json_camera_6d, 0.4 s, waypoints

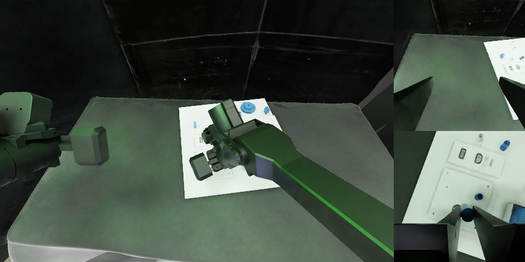R 66 80 497, -14 23 96, 91 -36 22, 13. L -238 9 341, 6 -23 97, 100 0 -6, 86. Camera 540, -4 -57 -82
{"right": {"position": [0.066, 0.080, 0.497], "rotation": [-0.398, -0.904, 0.157, 0.907, -0.362, 0.217], "gripper": 0.013}, "left": {"position": [-0.238, 0.009, 0.341], "rotation": [-0.011, -0.974, -0.226, 0.998, 0.003, -0.059], "gripper": 0.086}}

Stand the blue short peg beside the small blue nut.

{"right": {"position": [0.055, 0.104, 0.512], "rotation": [-0.421, -0.896, 0.142, 0.894, -0.384, 0.230], "gripper": 0.000}, "left": {"position": [-0.238, 0.009, 0.340], "rotation": [-0.012, -0.974, -0.228, 0.998, 0.002, -0.060], "gripper": 0.086}}
